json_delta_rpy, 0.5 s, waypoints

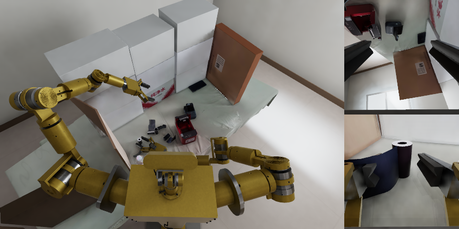R 399 253 28, 51 83 -23, 85 -53 0, 53. L 562 139 382, 35 -56 -75, 92 35 17, 90. Camera -193 -15 1255, 56 2 -83, 2 -100 -1

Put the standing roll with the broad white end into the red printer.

{"right": {"position": {"x": -0.6, "y": 0.2, "z": 0.0}, "rotation": {"roll": -0.1, "pitch": 0.2, "yaw": -0.1}, "grip": 0.49}, "left": {"position": {"x": -0.5, "y": -0.6, "z": -0.7}, "rotation": {"roll": 0.2, "pitch": 0.6, "yaw": -0.2}, "grip": 1.00}}
